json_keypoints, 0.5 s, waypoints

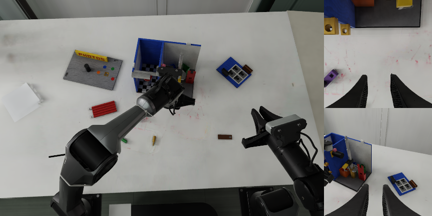R 223 -231 304, 89 26 -37, 28 -96 1, 16. L 333 -3 116, 19 -4 -98, -17 -99 0, 27. Camera 4 38 957, 35 -2 -94, -3 -100 1
{"right": {"points": [116.6, -262.0, 348.9, 218.4, -213.5, 304.1, 228.6, -248.3, 304.4]}, "left": {"points": [309.9, 1.7, 233.5, 328.8, -25.9, 115.9, 336.7, 20.3, 115.6]}}

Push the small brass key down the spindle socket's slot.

{"right": {"points": [116.5, -261.8, 349.0, 218.3, -213.2, 304.1, 228.6, -248.3, 304.4]}, "left": {"points": [268.4, 41.9, 194.0, 248.4, 21.0, 75.1, 257.9, 67.2, 74.8]}}
